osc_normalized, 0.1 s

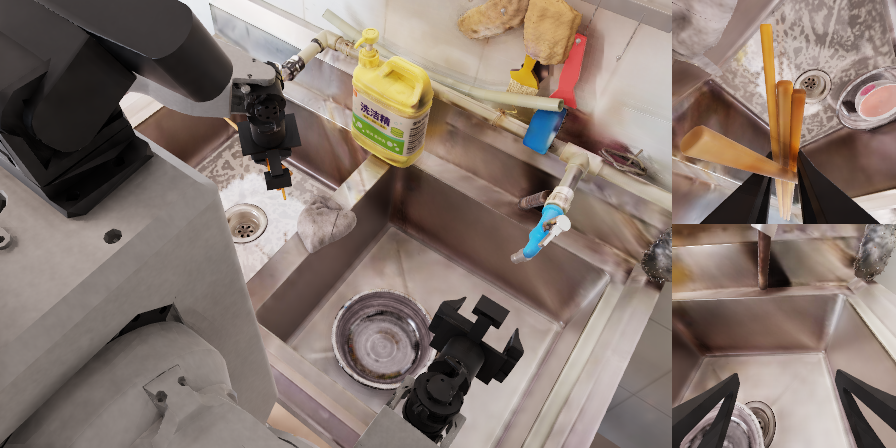R 446 -249 255, 94 0 -35, -1 -100 -2, 89. L 481 229 282, 14 16 -98, -76 64 0, 21. Camera 17 -264 1041, 45 33 -83, 60 -80 0

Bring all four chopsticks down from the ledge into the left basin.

[0.000, 0.000, 0.000, 0.000, 0.000, 0.000, -0.98, -0.058, 0.056, -0.030, 0.003, 0.006, 0.003, 1.00]
